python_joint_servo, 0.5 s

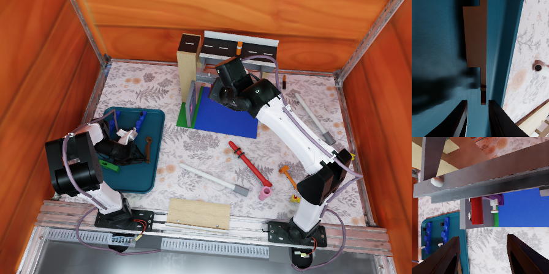R joints 45 105 111 -53 10 54, 382 9 281, 60 34 -73, -9 -87 -48, 43. L joints 22 92 44 -54 37 19, 222 285 36, 7 -63 -78, 10 -77 63, 21. Camera -135 19 940, 47 2 -88, 8 -100 2
right.servo_j([0.778, 1.838, 1.942, -0.927, 0.167, 0.948])
right.gripper.move(0.043)
left.servo_j([0.379, 1.610, 0.773, -0.940, 0.645, 0.330])
left.gripper.move(0.021)

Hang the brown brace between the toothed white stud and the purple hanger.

right.gripper.move(0.044)
left.servo_j([0.331, 1.623, 0.751, -0.857, 0.668, 0.255])
